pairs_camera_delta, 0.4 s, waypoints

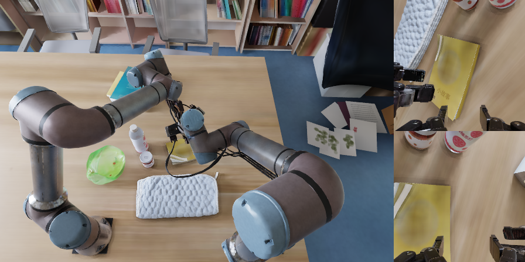R -66 -5 1048, -17 11 98, -30 -95 5, 66. L -85 -74 1094, 33 81 48, -52 -27 81, 47. Camera 1037, 2 -50 -86

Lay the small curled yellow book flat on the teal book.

R: position x=+8 y=+21 z=+4 rotation rx=+0.9 ry=-0.2 rz=+0.6 grip=-11 | L: position x=+4 y=+16 z=+5 rotation rx=+0.1 ry=+2.1 rz=+3.4 grip=-1
